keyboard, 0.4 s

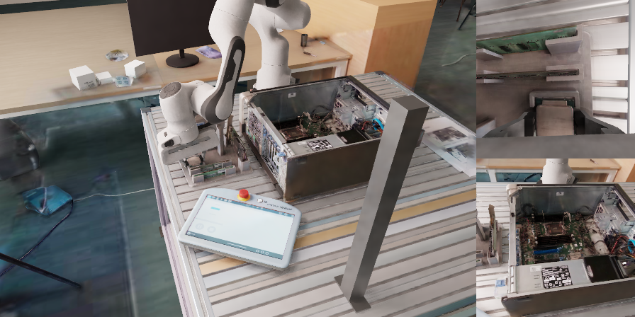R -150 790 1028, 17 98 6, -92 18 -34, 44. Camera 812, 0 60 80, 100 0 0

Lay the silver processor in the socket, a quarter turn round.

> a3 r48 s1 x2
